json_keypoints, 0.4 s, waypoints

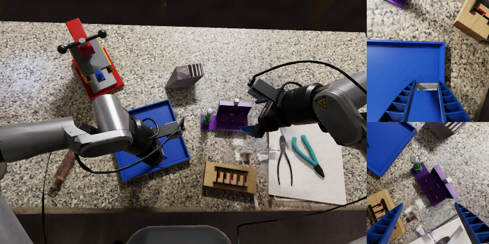R 432 -259 158, 24 36 -90, 83 -56 1, 97. L 344 10 53, -1 -39 -92, -93 -35 16, 39. Camera 156 -12 848, 34 -6 -94, -1 -100 6
{"right": {"points": [403.1, -301.9, 266.5, 383.7, -226.7, 158.0, 481.0, -291.7, 158.6]}, "left": {"points": [345.7, 56.3, 163.8, 316.9, -0.1, 57.7, 371.6, 20.3, 48.4]}}

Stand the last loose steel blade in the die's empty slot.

{"right": {"points": [403.2, -301.9, 266.6, 383.3, -226.3, 158.0, 481.6, -292.0, 158.7]}, "left": {"points": [315.5, 18.3, 136.9, 285.4, -76.5, 64.5, 338.5, -72.2, 56.8]}}
